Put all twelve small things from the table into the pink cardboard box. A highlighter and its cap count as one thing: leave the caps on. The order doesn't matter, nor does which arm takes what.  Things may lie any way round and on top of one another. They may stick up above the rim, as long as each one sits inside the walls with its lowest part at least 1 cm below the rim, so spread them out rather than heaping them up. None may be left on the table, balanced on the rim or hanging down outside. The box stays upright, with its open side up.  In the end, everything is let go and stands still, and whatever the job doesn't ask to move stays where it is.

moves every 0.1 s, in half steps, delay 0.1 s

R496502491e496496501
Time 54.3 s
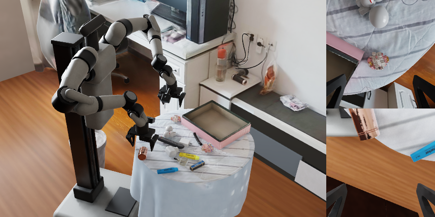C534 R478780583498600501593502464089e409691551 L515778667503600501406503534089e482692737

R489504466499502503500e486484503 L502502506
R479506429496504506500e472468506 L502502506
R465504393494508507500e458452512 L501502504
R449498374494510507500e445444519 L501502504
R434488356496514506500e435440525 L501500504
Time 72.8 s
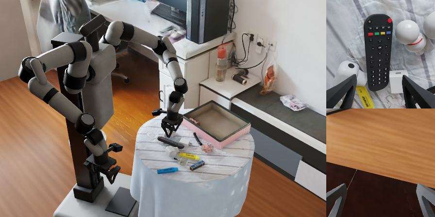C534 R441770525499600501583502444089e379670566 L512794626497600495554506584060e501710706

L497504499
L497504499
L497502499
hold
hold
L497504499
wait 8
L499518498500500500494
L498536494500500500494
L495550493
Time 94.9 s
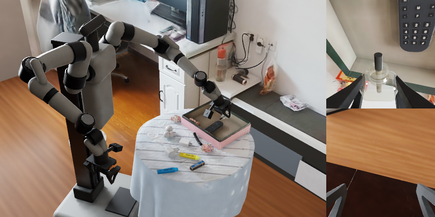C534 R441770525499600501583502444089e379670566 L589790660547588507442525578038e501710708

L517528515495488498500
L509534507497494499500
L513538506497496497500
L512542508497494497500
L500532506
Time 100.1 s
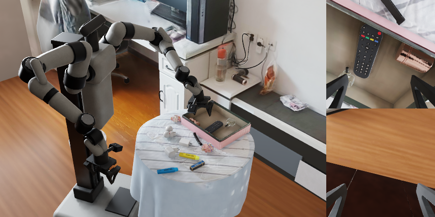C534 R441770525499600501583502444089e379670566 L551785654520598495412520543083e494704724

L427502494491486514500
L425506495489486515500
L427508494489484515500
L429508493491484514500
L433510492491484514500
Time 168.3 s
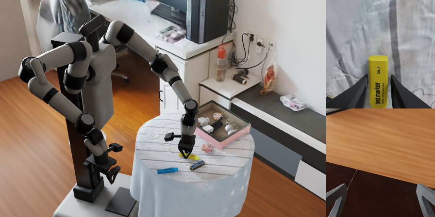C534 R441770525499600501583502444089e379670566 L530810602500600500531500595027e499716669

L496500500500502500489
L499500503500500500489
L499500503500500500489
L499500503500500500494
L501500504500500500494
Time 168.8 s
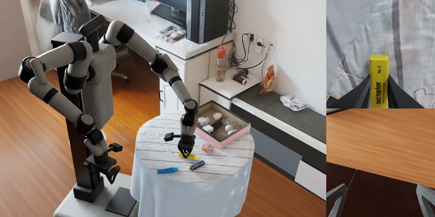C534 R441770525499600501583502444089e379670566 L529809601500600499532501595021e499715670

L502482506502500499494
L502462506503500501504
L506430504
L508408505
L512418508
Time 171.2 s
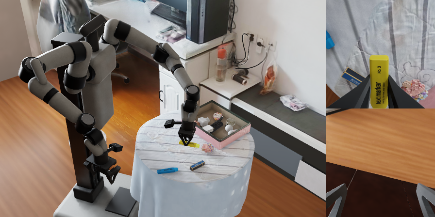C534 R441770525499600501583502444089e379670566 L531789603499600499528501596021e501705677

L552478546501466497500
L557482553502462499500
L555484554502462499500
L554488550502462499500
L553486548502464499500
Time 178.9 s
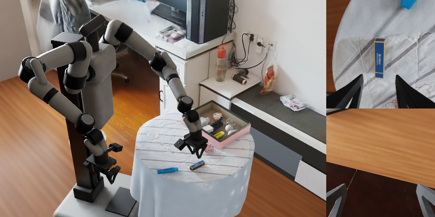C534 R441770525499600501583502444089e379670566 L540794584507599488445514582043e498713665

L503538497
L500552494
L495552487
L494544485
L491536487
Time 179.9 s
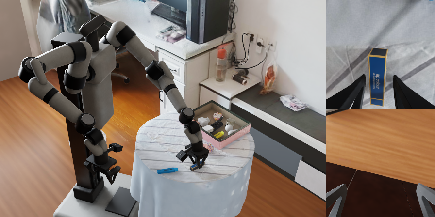C534 R441770525499600501583502444089e379670566 L542809583508599489444514582035e493719657

L496498495499502503494
L496498495501502502494
L497498497500502500494
L497500497500502500494
L497500499500500500494
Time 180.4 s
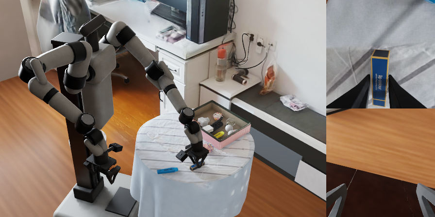C534 R441770525499600501583502444089e379670566 L542809582508599488445515582023e493719657

L498500501501500502494
L498500501501500502494
L498500501501500502494
L497500499500500500495
L497500499500500500495
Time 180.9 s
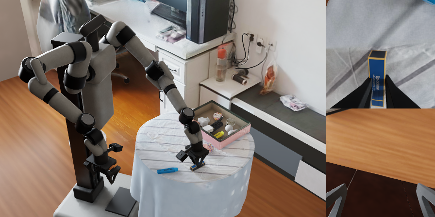C534 R441770525499600501583502444089e379670566 L542809582508599488444515582016e494719657

L496482501501502502507
L496462501
L505430502
L511410506
L512420508501498497507
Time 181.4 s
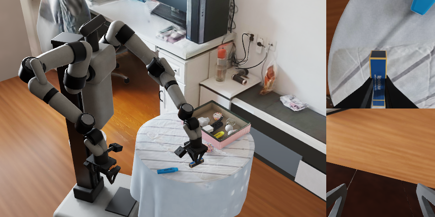C534 R441770525499600501583502444089e379670566 L540798581507599487446515583013e496715661

L510440509
L504474511
L502494512503498501507
L501500508
L500498504
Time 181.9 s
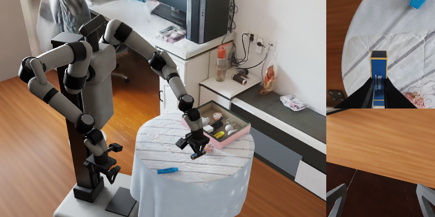C534 R441770525499600501583502444089e379670566 L542790581509599487445516582012e498710664

L500498504
L500498504
L500498504
hold
hold
hold
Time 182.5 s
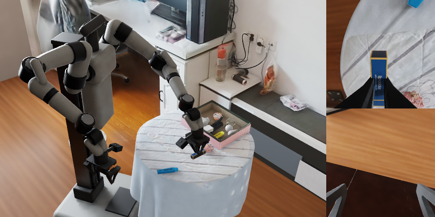C534 R441770525499600501583502444089e379670566 L542790582508599487445515582012e498710665

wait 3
L509492512
L518484523
L536480542499496496500
L542480554498494494500
L546482557499494492500
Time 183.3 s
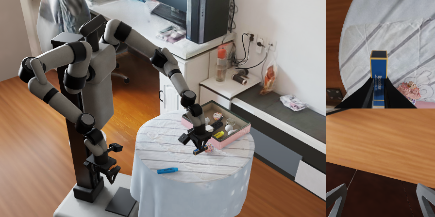C534 R441770525499600501583502444089e379670566 L546787589509599488443515581012e500708671

L549484556499494492500
L549486554497494493500
L546488553497496493500
L547490555497496493500
L544492552497496493500
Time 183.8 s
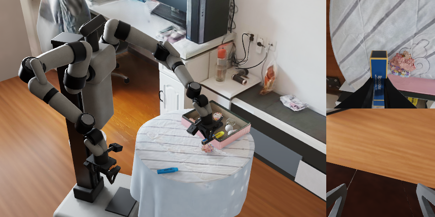C534 R441770525499600501583502444089e379670566 L558784603516598488440519578012e502704681

L544494552498496494500
L544496552496496495500
L546498553495494493500
L549500556497494493500
L545508556498494494500
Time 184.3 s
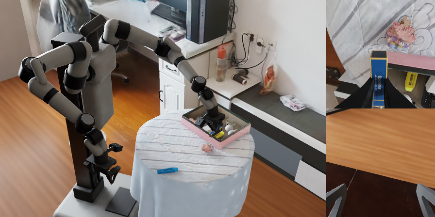C534 R441770525499600501583502444089e379670566 L567783615520597487438523575012e503703687

L546510553497494493500
L544522554497496493500
L542532553498496494500
L526550535
L511564517
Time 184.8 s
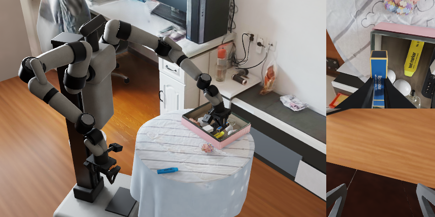C534 R441770525499600501583502444089e379670566 L578787628526596487436527571012e503705691

L497548497
L489542483
L498536484
L498540490
L493534494
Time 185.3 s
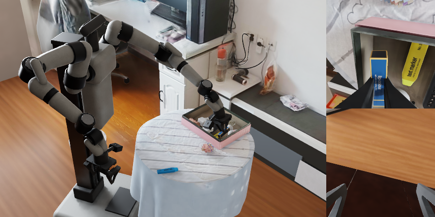C534 R441770525499600501583502444089e379670566 L579798630526596487435527571012e503711688

L495526491
L499520487
L498520490
L495522491e499520496
L495520491
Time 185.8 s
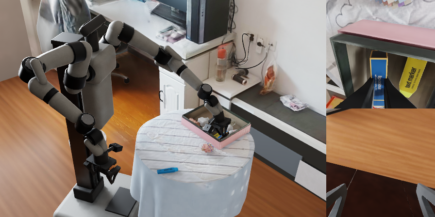C534 R441770525499600501583502444089e379670566 L579803630526596487435528571012e502714686

L495514493
L494514490
L496514491
L495516493
L495514493497502499520
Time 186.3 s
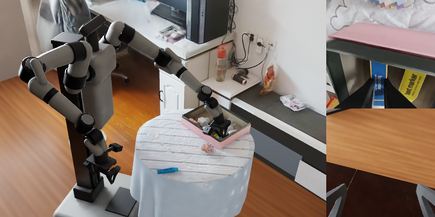C534 R441770525499600501583502444089e379670566 L579806630526596487435527571012e502716685

L496506491497502499520
L499502492499502498512
L498504494
L497504493
L497502493
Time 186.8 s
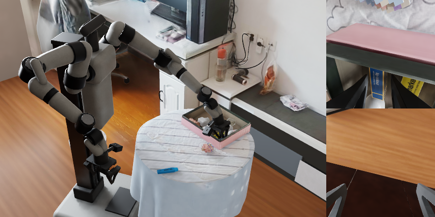C534 R441770525499600501583502444089e379670566 L579806630526596486436528571030e502716686

L497502493
L497502493
L498504494
L498504494
L500502494
L499502492
L497502493
L498504494
L498502494
L498502494
L499504496
L498504494
L498502494
L494484496
L489466500
L486434508
L488414520
L478424509504502499500
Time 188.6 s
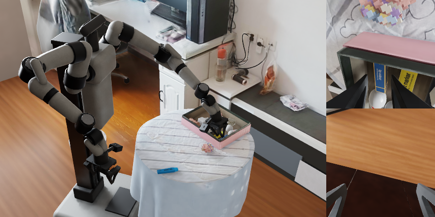C534 R441770525499600501583502444089e379670566 L574798628526595485437529572030e502712691

L466440494506506500500
L449462474506512500508
L445472463506514500508
L446480461506512500508
L448482460506510500505
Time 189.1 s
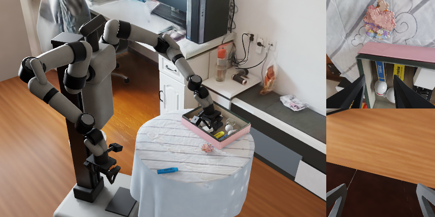C534 R441770525499600501583502444089e379670566 L562786623525596488444524579039e502702697

L444488455506512500507
L439490448506514500505
L437494443507514502500
L440494444506514500500
L442496445506514500500
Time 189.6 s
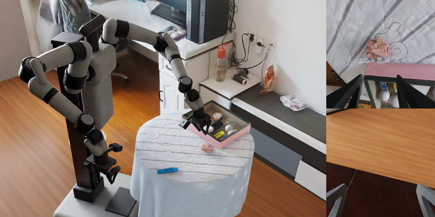C534 R441770525499600501583502444089e379670566 L548784613523597492451518585045e502699692

L440498446506514500500
L442500445506514500500
L440502444506514500500
L442502443506514498500
L439504442504514499500
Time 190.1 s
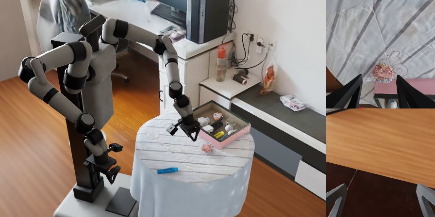C534 R441770525499600501583502444089e379670566 L534785602522597496460512591045e501700684

L439506442504514500500
L440508444506514500500
L440512444506514500500
L441514448506514500500
L441518448506514500500
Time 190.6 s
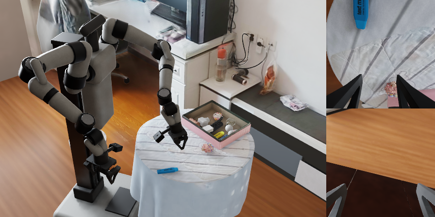C534 R441770525499600501583502444089e379670566 L519786589522598499470507595045e500702673

L442520450506514500500
L461514466503508501500
L467514470503508501500
L473516474504506499500
L465518471504508499500
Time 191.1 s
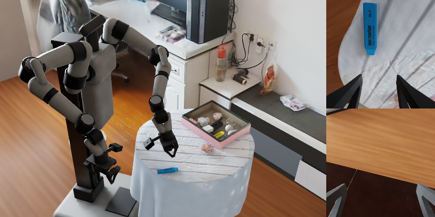C534 R441770525499600501583502444089e379670566 L511790582522597502476503597045e497705664

L468512474503508501500
L479512478
L486512486
L484514487500504500500
L482510486
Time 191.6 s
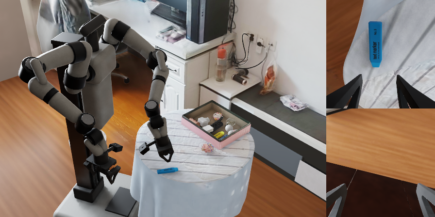C534 R441770525499600501583502444089e379670566 L505793578522598503480501598045e495707660

L487510488
L489510489500504500500
L489510487
L489508487
L487508490
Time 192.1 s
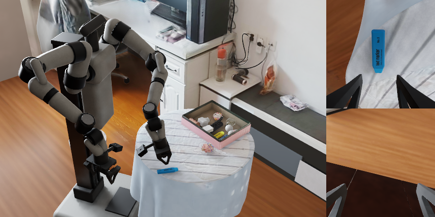C534 R441770525499600501583502444089e379670566 L503795576522598503481501598045e494708658

L493504492
L498502494
L498502494
L498502494
L498502494
L498500494
L498502494
L496500495
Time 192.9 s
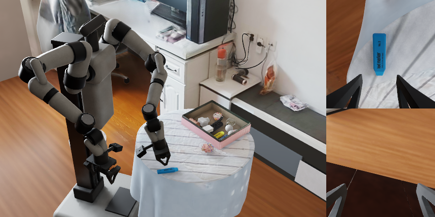C534 R441770525499600501583502444089e379670566 L503795576522598503481501598045e493709657

L496500495
L497500497
L497500497
L499500496
hold
L499500496
L499518496
L503536497
L504552500
L504554500
L503544497
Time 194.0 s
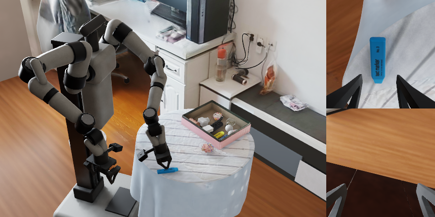C534 R441770525499600501583502444089e379670566 L505803577522597504480500598045e492713656

L500538496
L500524494500502500494
L496518495500502500494
L495508493498502501489
L496504495498502501489
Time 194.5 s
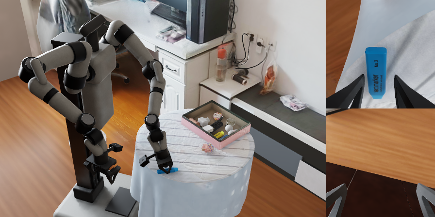C534 R441770525499600501583502444089e379670566 L505809576522598504481500598035e490717654

L499502496500502500489
L499500496500502500489
L499500496498502501489
L497500497498502501489
L499500498500502500494
